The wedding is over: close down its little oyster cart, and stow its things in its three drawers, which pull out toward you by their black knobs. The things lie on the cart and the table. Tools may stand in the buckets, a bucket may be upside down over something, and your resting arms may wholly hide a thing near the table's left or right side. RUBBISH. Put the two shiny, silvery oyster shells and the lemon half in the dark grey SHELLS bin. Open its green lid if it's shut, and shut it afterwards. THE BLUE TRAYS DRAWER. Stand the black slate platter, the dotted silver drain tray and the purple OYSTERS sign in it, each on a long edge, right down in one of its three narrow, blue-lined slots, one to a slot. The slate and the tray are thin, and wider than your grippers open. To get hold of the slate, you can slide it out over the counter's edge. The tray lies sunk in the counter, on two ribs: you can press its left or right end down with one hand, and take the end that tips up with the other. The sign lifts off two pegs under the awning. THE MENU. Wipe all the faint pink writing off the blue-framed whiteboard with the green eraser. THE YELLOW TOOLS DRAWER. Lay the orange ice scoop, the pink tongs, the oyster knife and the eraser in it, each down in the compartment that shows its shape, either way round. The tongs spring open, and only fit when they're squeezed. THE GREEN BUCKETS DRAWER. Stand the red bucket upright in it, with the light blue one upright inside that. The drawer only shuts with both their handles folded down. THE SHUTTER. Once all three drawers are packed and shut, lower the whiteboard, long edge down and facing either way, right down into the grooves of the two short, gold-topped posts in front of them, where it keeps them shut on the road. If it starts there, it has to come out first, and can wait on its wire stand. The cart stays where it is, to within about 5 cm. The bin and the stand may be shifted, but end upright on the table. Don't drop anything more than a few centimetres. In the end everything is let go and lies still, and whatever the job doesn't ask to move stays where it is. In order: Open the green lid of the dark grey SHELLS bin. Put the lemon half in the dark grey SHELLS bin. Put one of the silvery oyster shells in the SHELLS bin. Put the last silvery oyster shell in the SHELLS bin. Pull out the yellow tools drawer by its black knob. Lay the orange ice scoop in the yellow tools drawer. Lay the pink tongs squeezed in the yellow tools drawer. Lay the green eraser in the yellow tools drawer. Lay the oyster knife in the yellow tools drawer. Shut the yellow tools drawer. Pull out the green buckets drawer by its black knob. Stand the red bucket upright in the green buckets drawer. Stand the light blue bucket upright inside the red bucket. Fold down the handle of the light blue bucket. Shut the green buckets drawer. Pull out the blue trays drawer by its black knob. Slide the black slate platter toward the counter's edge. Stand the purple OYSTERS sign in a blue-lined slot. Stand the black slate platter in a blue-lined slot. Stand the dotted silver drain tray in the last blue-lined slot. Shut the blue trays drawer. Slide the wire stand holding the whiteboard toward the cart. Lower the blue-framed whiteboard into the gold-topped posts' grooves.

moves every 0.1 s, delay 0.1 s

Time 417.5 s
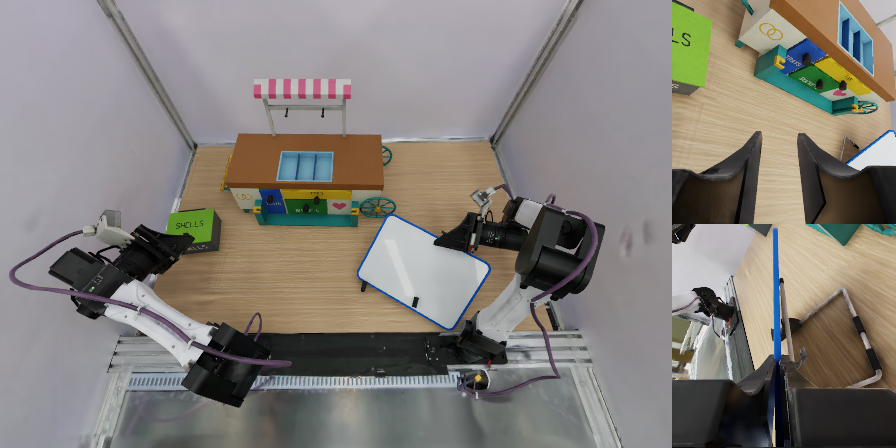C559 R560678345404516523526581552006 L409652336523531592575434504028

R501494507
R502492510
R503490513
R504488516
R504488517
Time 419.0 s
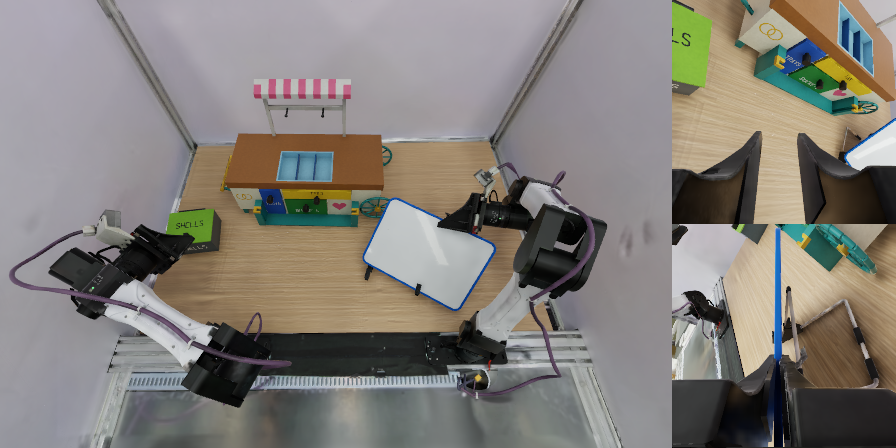C559 R563671355405520523530576557006 L409652336523531592575434504028

R497488505494502506495
R497488505494502506495
R497489505494502506495
R496490503495502506495
R497492502496502505495
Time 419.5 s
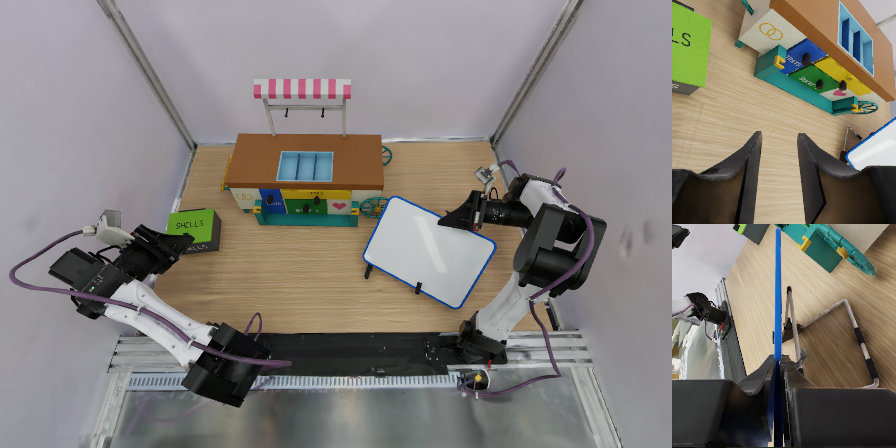C559 R562670356405520522529579555006 L409652336523531592575434504028

R498493502498502504495
R499495502500502503495
R500497502
R500498501
hold
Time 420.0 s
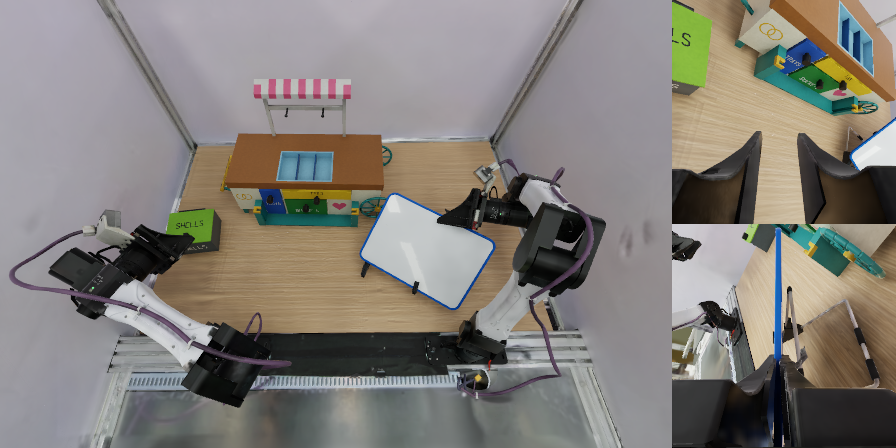C559 R562668356404516524527581552006 L409652336523531592575434504028

hold
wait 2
L514504498501501502500
L529508495501503504500
L541512493501504507500
L534509495500504507500
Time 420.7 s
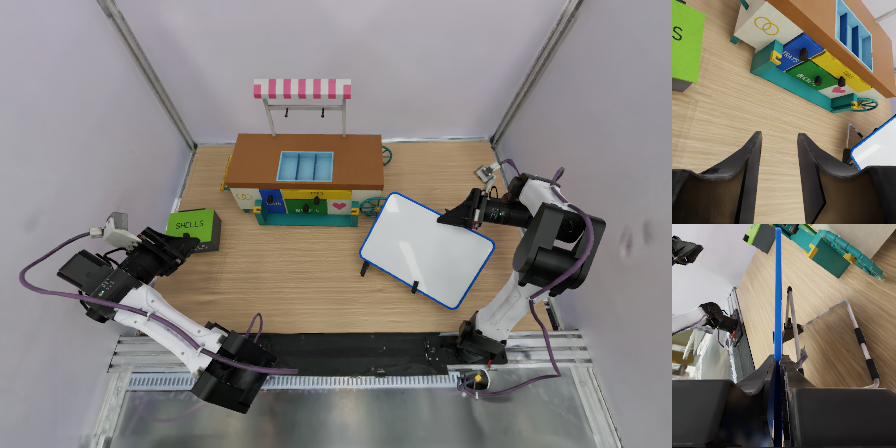C559 R562668356404516524526581552006 L414654335524530592576435501028

L529510496500502506500
L527513497499500505500
L533517496498500506500
L525511497499499506500
L521508499500497506500
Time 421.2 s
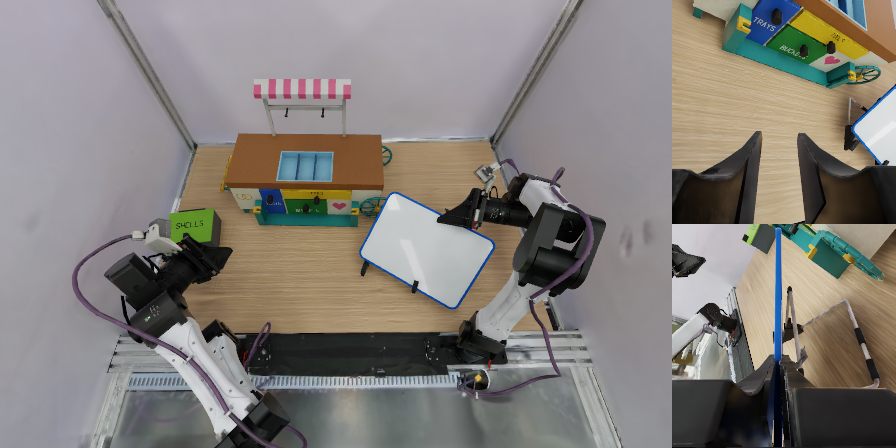C559 R562668356404516524527581552006 L433658331532531589581442491028

L517511502499494505500
L526514500500495506500
L517507502502492505500
L509505508503486505500
L504504514504481505500
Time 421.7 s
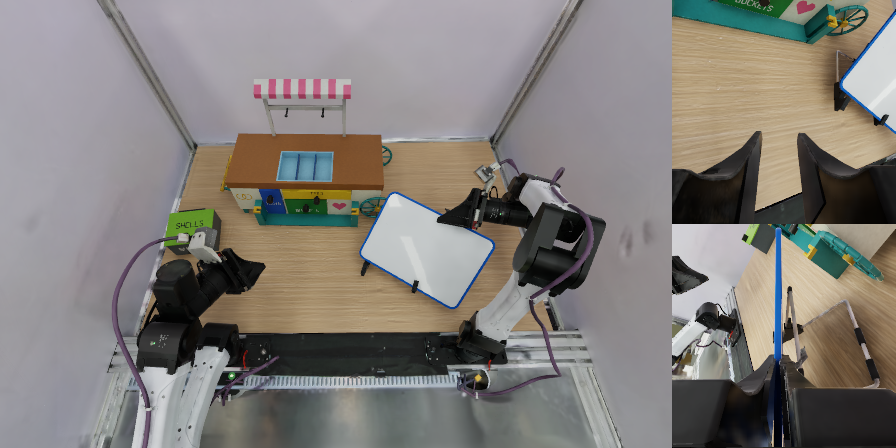C559 R562668357404516524527581553006 L450663325545536582582447478028

L514505513505483506500
L510502514505483504500
L508502519506480504500
L511502519507481503500
L524502513507486503500
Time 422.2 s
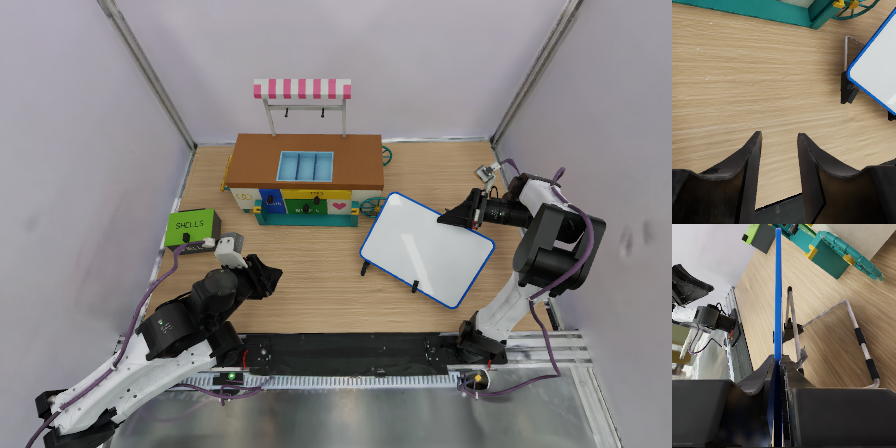C559 R562668356404516524527580553006 L460668323541541581587455479028

L524501509507490502500
L525500510507490501500
L527498509507491500500
L536499505507494501500
L531497504506495500500
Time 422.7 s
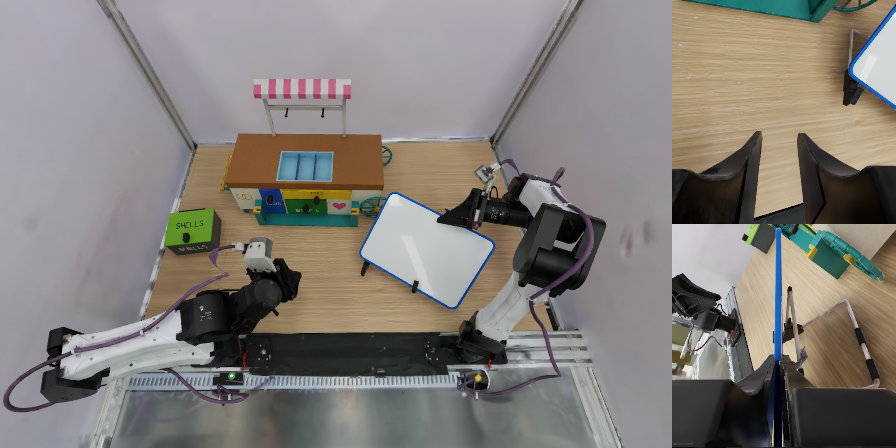C559 R562668356404516524527581553006 L472674322536544582591464480028

L534493504507496499505
L537487504508497497505
L545486503508498497500
L539487503508498497500
L539490503507498498500
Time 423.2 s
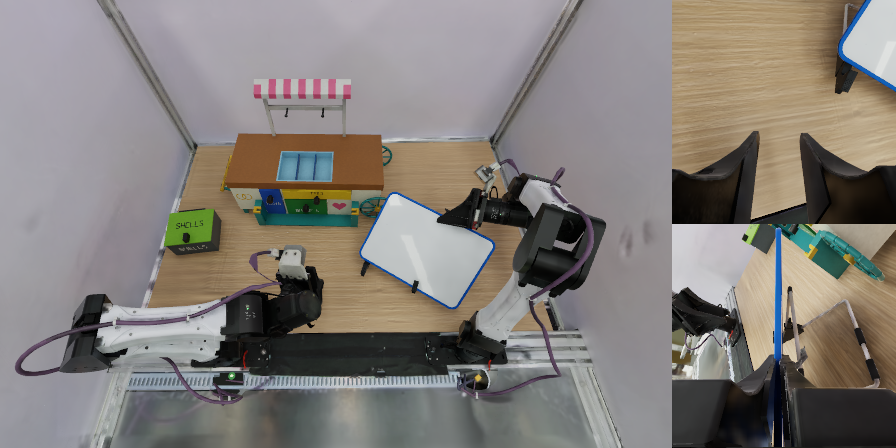C559 R562668356404516524527581553006 L487681320534548581594475476032

L540489501507499497500
L547488501507499498500
L540489501507499498500
L539491501507499499500
L539492500507499499500
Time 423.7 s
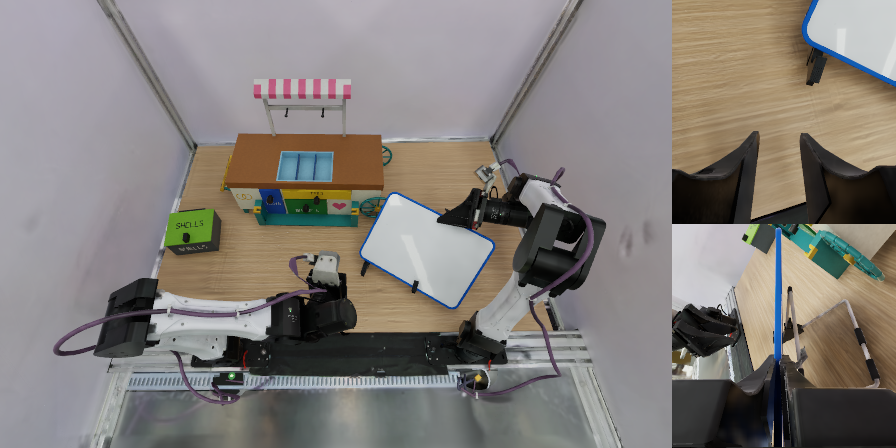C559 R562668356404516524527581553006 L499685318535550580594479472032

L546493499507500500500
L539493499507500500500
L538494499507500500500
L540493499507501501500
L546495498507501502500
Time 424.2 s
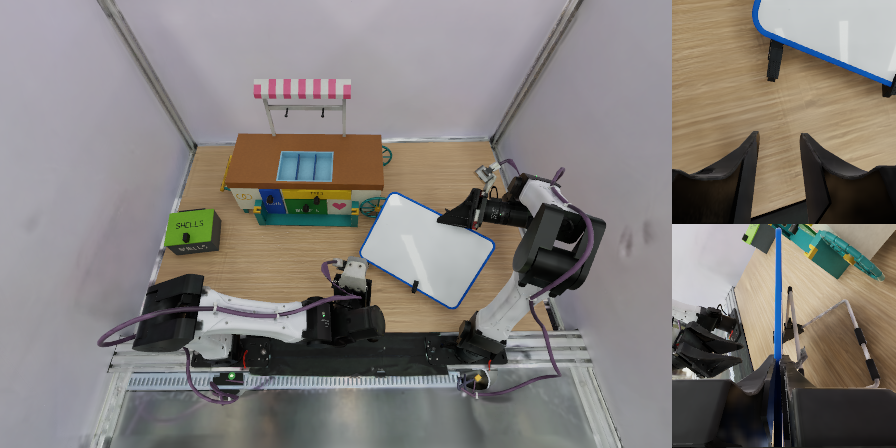C559 R562668356404516524527581553006 L513688316535551578593484468032

L538495499507501502500
L536496498508502503500
L537497498508502505500
L543498497508503505500
L536498498507502505500
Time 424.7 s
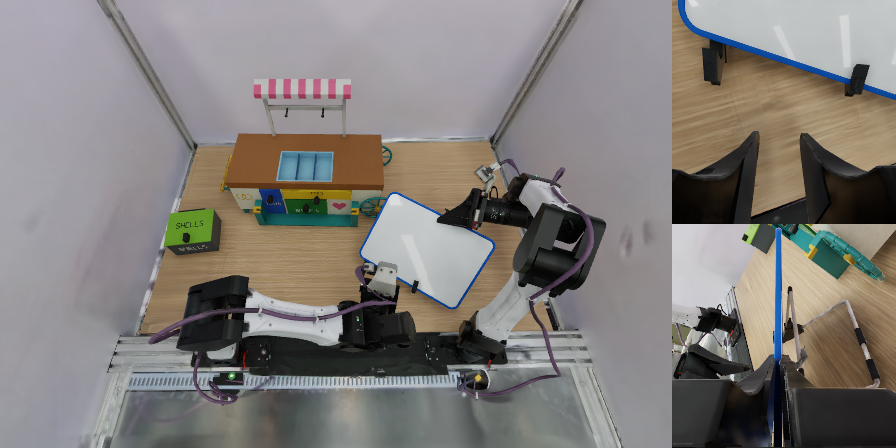C559 R562668356404516524527581553006 L529691314537552577593487464032

L526499498507502506500
L521497499507502506500
L521496498507502506500
L519497498507502506500
L515497498506501505500
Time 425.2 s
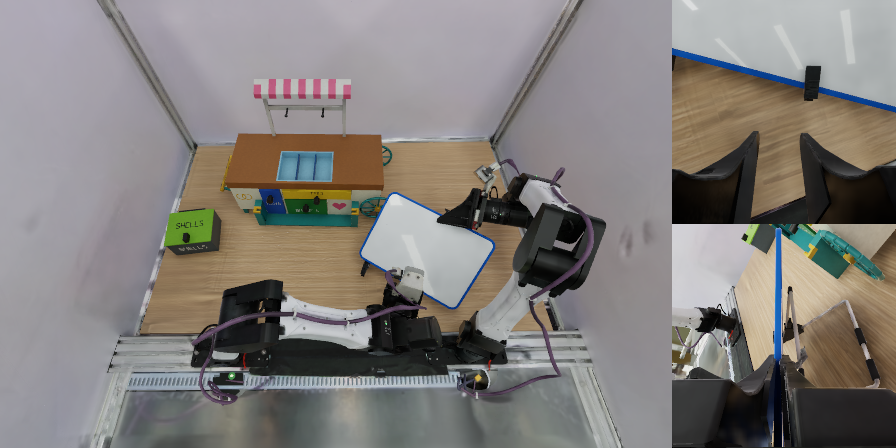C559 R562668356404516524527581553006 L541694312537553576592492461032

L511496499506501505500
L509495500506501504500
L509495499506501504500
L509495499506501504500
L510496498506501504500
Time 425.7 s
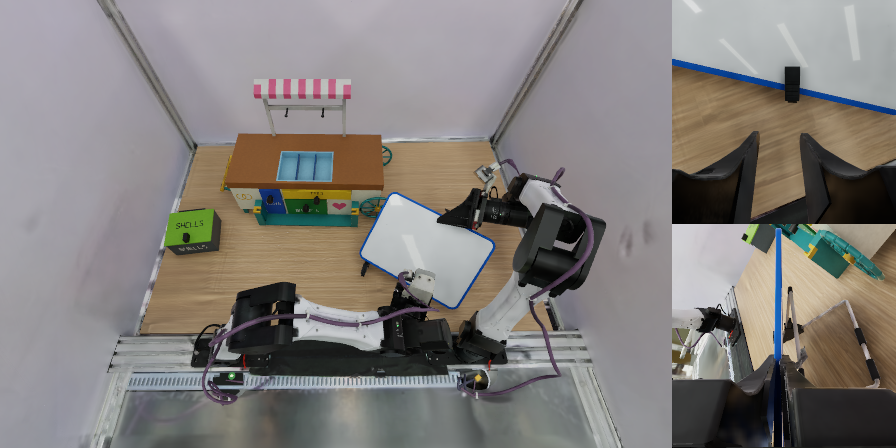C559 R562668356404516524527581553006 L545695312537553576591495459032

L507495499506501503500
L504494499506500503500
L502493500505500502500
L502492500505500502500
L502492501505500502500
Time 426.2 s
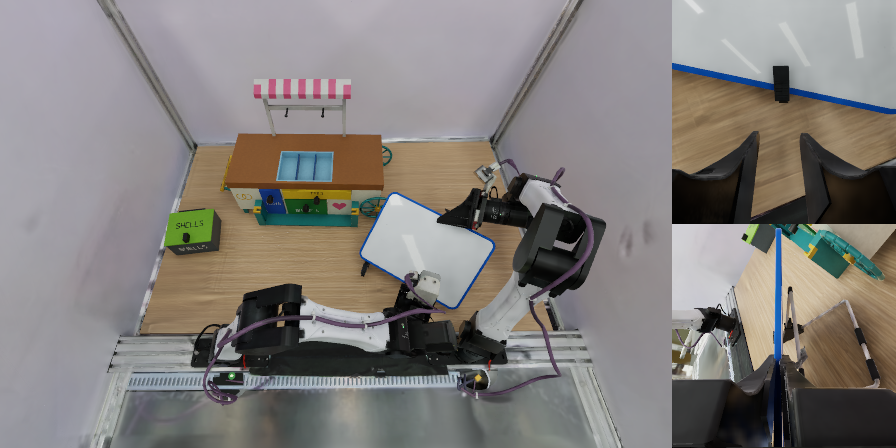C559 R562668356404516524527581553006 L547696311537554576591496458032

L502492501505500501500
L502493501505500501500
L500495501505499501500
L499497502504499501500
L499498503
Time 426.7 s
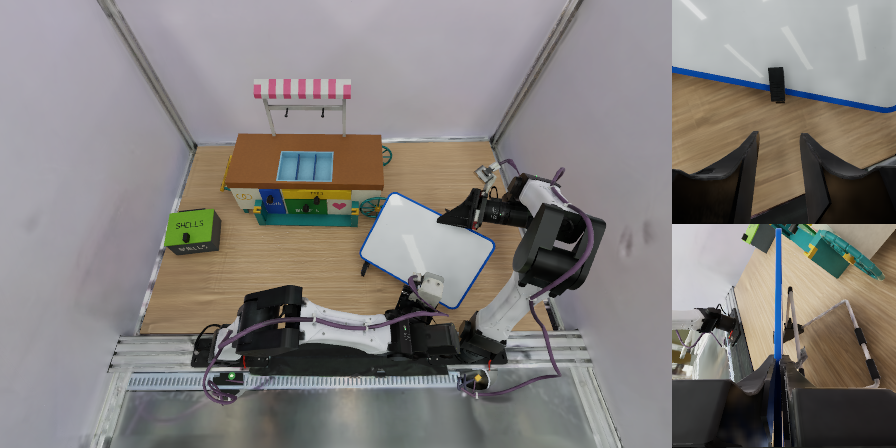C559 R562668356404516524527581553006 L548694311537551578591499458032

L498499503
L499500502
hold
hold
hold
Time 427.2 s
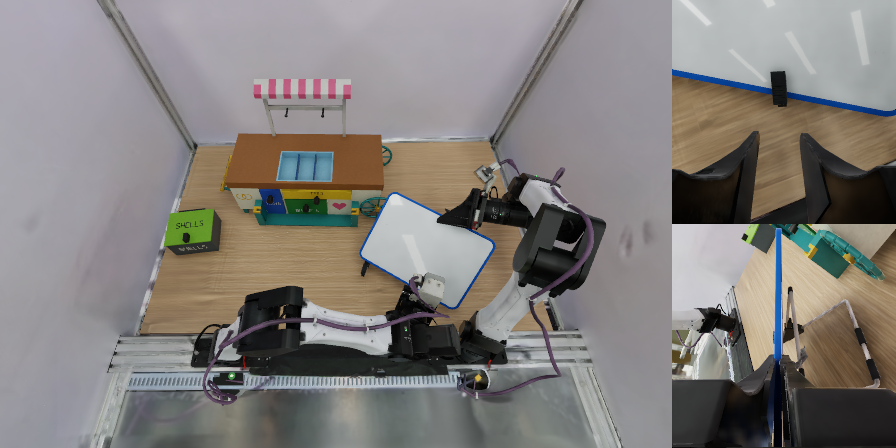C559 R562668356404516524527581553006 L547694311536550579591500458032

L502506507
L504511513
L504512513
L505514514499500499494
L504513515498500499494
L504513513498500498495
L503513509
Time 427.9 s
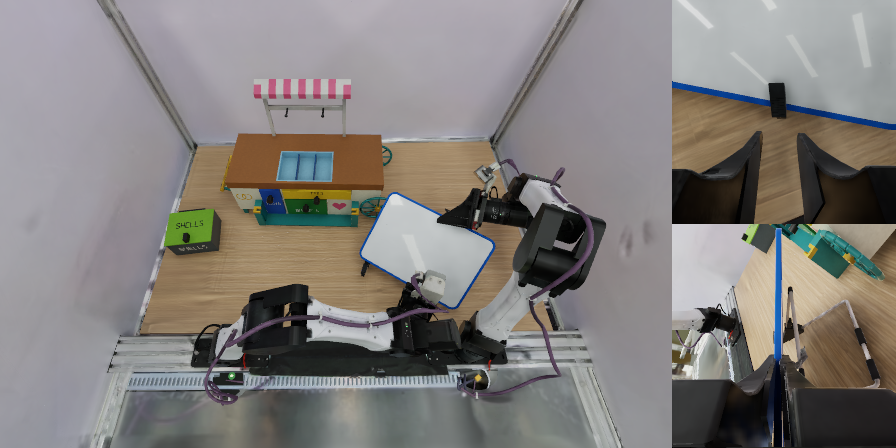C559 R562668356404516524527581553006 L549696316536549580591501459027

L502514507
L502514506497502500500
L501514506497501500500
L500516507497501501500
L501516507497501501500
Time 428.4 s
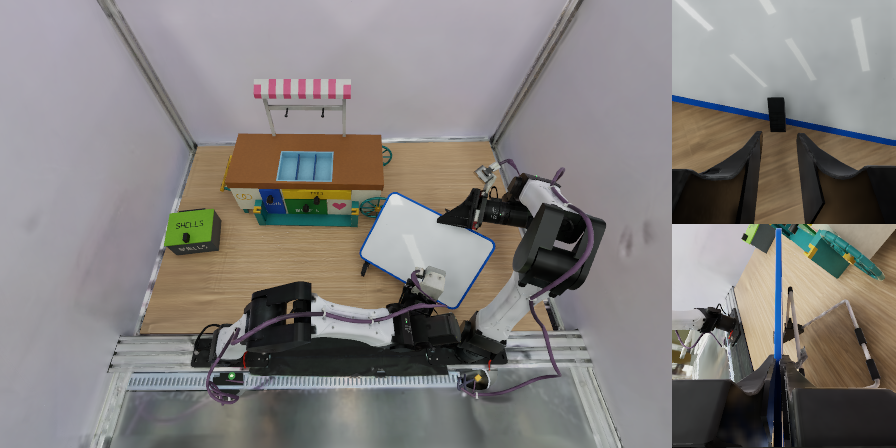C559 R562668356404516524527581553006 L550698318536548580591500459027

L501515506497502500500
L501512504497502500500
L501510502497502499500
L500509501497501499500
L500509501496501499500
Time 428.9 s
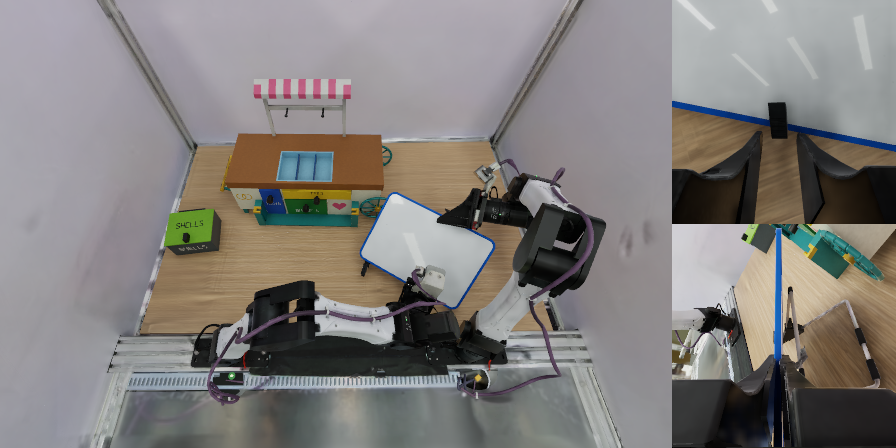C559 R562668356404516524527580553006 L550699319536548580591501459027

L499510501496501500473
L499509501497501500473
L499507501498501500483
L500504500
L501501498
